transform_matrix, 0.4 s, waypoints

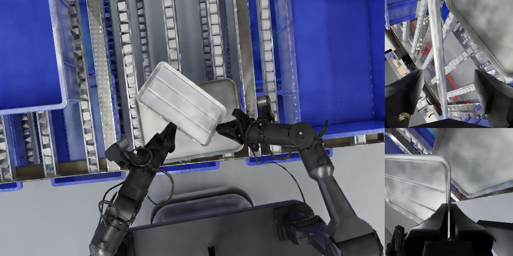R 333 -91 263, 26 77 -58, -62 -33 -71, 2. L 348 57 318, 70 -46 -54, -22 58 -78, 64. Camera 279 -2 1118, 8 -1 -100, -17 -99 0
right matrix: 0.743 -0.618 0.256 0.333 -0.540 -0.329 0.775 -0.091 -0.395 -0.714 -0.578 0.263; gripper: 0.002
left matrix: -0.681 -0.220 0.699 0.348 -0.666 0.583 -0.465 0.057 -0.305 -0.782 -0.544 0.318; gripper: 0.064

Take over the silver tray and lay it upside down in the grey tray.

right matrix: 0.755 -0.608 0.245 0.329 -0.489 -0.274 0.828 -0.076 -0.436 -0.745 -0.504 0.287; gripper: 0.000
left matrix: -0.666 -0.168 0.727 0.365 -0.673 0.556 -0.488 0.041 -0.322 -0.814 -0.483 0.333
